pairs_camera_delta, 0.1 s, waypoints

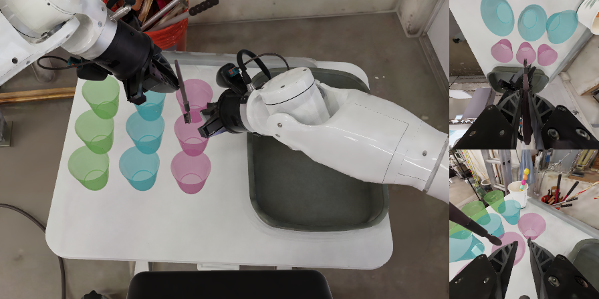R -34 -74 912, -53 -6 84, 73 -54 42, 17. L -77 -109 782, 58 31 75, -13 -88 46, 12. Camera 858, 3 -50 -87

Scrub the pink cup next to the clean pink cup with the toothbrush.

R: position x=-1 y=+1 z=+0 rotation rx=-0.1 ry=+0.0 rz=-0.1 grip=+1 | L: position x=-2 y=-2 z=+2 rotation rx=-0.1 ry=-0.3 rz=-0.4 grip=-12
